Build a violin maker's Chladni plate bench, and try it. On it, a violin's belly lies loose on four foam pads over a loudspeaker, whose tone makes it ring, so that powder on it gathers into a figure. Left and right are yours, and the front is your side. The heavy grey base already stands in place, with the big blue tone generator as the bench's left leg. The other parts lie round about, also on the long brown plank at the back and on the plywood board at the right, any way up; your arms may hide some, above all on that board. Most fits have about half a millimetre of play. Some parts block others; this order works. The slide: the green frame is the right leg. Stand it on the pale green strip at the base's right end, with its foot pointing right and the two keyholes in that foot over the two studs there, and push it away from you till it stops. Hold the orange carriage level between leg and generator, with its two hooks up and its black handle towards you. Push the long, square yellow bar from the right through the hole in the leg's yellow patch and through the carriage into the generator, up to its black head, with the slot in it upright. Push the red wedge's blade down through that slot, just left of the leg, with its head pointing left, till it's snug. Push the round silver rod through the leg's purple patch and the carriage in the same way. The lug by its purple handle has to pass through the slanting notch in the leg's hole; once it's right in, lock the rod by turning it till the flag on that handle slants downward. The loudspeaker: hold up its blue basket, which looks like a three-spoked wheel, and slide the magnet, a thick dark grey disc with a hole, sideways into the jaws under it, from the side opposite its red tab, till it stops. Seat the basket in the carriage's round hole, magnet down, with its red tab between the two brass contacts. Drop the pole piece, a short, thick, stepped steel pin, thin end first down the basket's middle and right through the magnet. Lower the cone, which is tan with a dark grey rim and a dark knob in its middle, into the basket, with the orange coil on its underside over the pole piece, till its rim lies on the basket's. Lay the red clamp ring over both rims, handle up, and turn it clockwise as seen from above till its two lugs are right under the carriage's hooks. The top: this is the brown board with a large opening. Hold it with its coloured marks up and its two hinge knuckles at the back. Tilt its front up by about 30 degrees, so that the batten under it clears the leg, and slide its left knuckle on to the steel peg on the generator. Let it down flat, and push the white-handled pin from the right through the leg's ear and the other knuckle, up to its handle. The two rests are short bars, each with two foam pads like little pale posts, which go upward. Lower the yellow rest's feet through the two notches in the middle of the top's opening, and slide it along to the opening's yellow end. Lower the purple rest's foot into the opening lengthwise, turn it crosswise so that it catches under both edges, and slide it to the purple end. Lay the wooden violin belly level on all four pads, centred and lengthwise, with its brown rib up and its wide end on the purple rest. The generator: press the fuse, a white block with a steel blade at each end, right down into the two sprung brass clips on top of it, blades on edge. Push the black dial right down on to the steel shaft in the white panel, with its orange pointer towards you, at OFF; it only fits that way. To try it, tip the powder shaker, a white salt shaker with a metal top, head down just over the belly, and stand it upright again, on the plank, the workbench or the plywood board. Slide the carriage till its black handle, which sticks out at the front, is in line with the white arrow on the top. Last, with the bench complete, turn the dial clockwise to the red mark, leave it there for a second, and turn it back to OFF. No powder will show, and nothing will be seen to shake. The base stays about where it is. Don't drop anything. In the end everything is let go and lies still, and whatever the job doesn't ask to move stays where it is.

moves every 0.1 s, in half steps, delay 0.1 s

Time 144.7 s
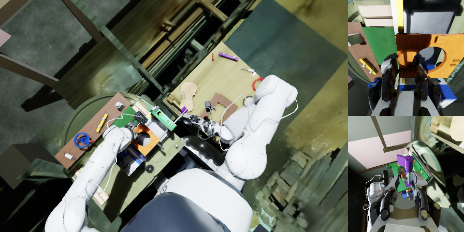C585 R512743274415533542524594475032e592660287 L445747252512598513573500432039e415646180

R523508523518504513500e502534491
R529516522516506509500
R519512515510504507500
R512510514510504507500
R511508518510506507500
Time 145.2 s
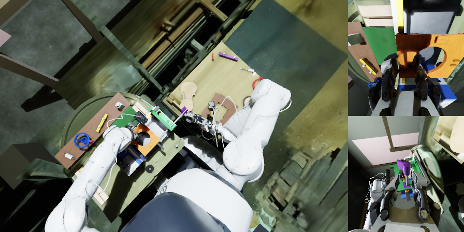C585 R516745277414517547513598487032e592667285 L445747252512598513573500432039e415646180

R512510517510508507500
R514510518510508507500
R512510517508506509500e532526464
R511508516505504506500e539518462
R516508512
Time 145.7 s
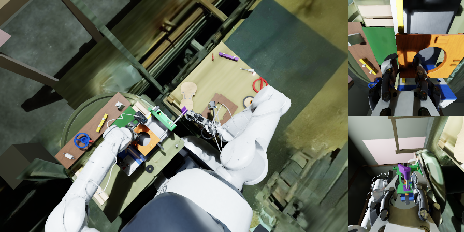C585 R516745280414508551506600494032e596672281 L445747252512598513573500432039e415646180

R517508511
R511506506e494502505
R508504506e487502510
R506504505e485502513
R505502506e487502510
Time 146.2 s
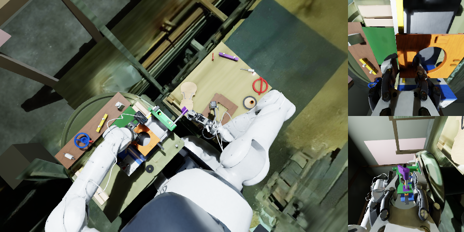C585 R518746280415508552506600495032e600673277 L445747252512598513573500432039e415646180

R505502506e488502509
R505502506e488502509
R504502505e488502509
R503502502e490502507
Re490502507
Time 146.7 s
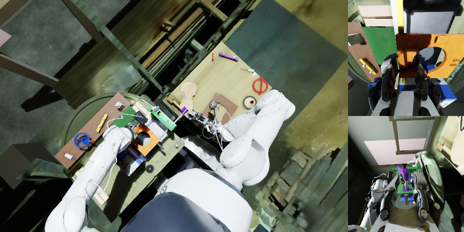C585 R518746281415508553506600495032e600674276 L445747252512598513573500432039e415646180

Re490502507
Re490502507
R495500504504500505500
R491500508508500509500
R492502507507500510500
R494504505507500510500
R492504504508502509500
R499504504504498508500e563530394
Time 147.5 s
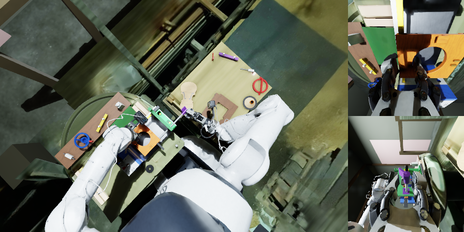C585 R515746282416498554500600502032e603678270 L445747252512598513573500432039e415646180

R500504503503496510500e580538335
R518502513504502505467e568524361
R540504523504508498467e547506405
R539506522501508496481e522492461
R516504512500504497481
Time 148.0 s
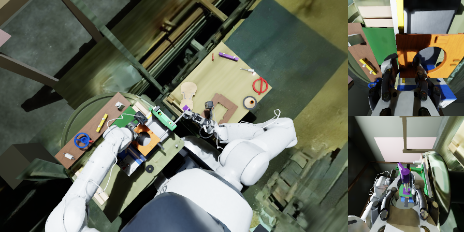C585 R513746281414493550494600504020e612685251 L446747252512598513573500432039e415646180

R515506514498506499481
R515506514498506499490
R513506512498506499490
R513506512500506497490
R513506512500506497490
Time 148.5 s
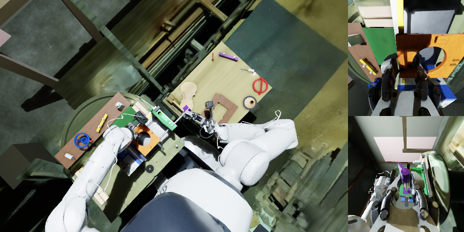C585 R513745281414493550494600504020e612684249 L446747252512598513573500432039e415646180

R513506512
R513506512
R513506512
R513506512
R513506512
R513506512
R513506512
R513506512
R513506512
R513506512
R513506512
R507502508500504500514
R499500502500500500514
R498500499500500497511
R497498498
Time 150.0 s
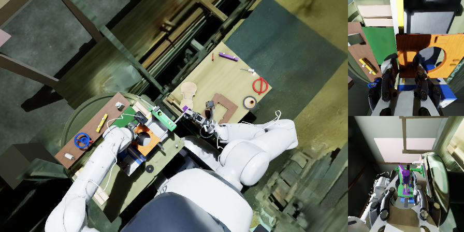C585 R514746282414494551495600504031e613684249 L445747252512598513573500432039e415646180

hold
hold
R509500504494500495500
R514502508490502490500
R514502505491502488500e514472505
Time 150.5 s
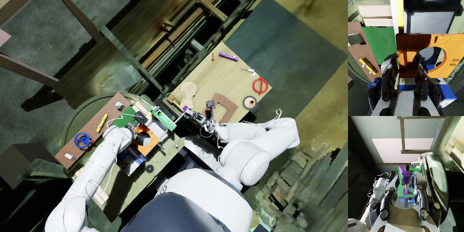C585 R515746283415499552499600501032e613682251 L445747252512598513573500432039e415646180

R509498502495500494500e512486491
R509498502495500496500
R509502504494502495500
R511500506493502492500
R511500506492502491500
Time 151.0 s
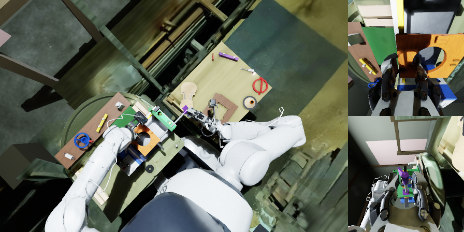C585 R517747284415506553505600495032e615677252 L445747252512598513573500432039e415646180

R507500500495500494500e510484497
R503498500e507496488
hold
hold
hold
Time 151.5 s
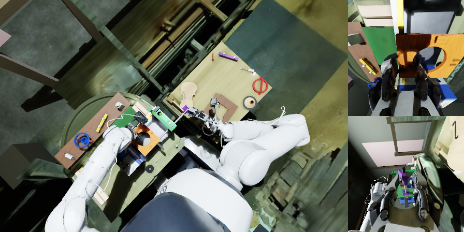C585 R519747285416511553508599493032e617674253 L445747252512598513573500432039e415646180

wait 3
R497500498
R492500497
R494500498500500500468
R497498500500500500468e503504490
R498500499500500500481e503504490
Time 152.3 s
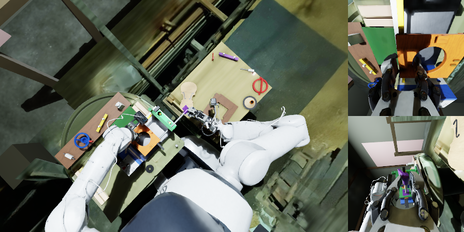C585 R518746284416511553508599492017e617675252 L445747252512598513573500432039e415646180

R500500500500500500483
R500500500500500500483
R498500499500500500483
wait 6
R488500489503500502490
R477500477505500506490
R473502472505500506490
